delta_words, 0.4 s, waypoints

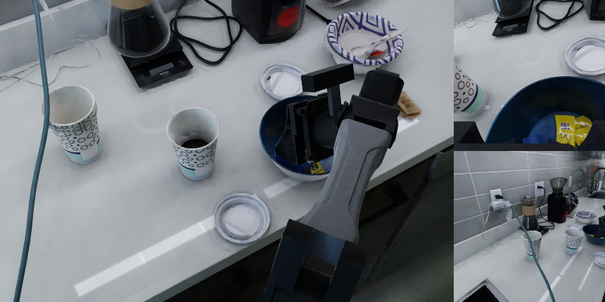R 110 769 549, -60 57 56, 78 28 55, 42. Camera 813, 0 82 58, 100 0 0

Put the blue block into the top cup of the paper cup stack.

R down 19 near 2 tipnear 2 tipleft 1 close 1
